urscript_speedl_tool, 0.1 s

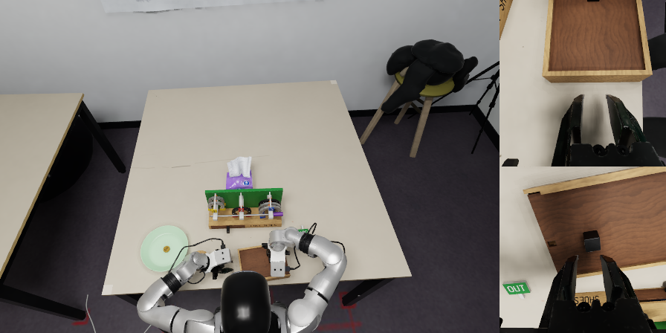R 77 1077 341, -7 100 2, -100 -7 -1, 24. L -82 1105 311, 69 72 12, 15 2 -99, 25. Camera 1150, -1 82 57, 100 1 0

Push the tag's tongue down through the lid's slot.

speedl(in_tool([-0.053, -0.036, -0.011, -0.47, -0.05, 1.17]), a=5) # right
rq_move(85) # right
speedl(in_tool([0.000, 0.000, 0.000, 0.00, 0.00, 0.00]), a=5) # left
rq_move(179) # left
